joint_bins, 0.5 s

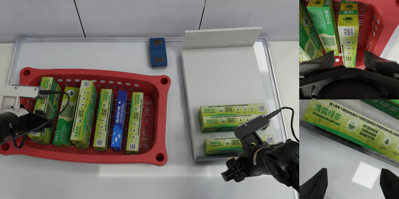R joints 27 64 -28 -8 45 3, 184 -245 112, 23 4 -97, 41 -91 6, 65. L joints 5 78 -41 -10 28 17, 318 304 133, 51 -6 -86, 11 99 0, 55. Camera 7 0 868, 43 -1 -90, -3 -100 0

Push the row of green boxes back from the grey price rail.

130 131 144 109 105 193 167 128 128 128 128 128 128 141
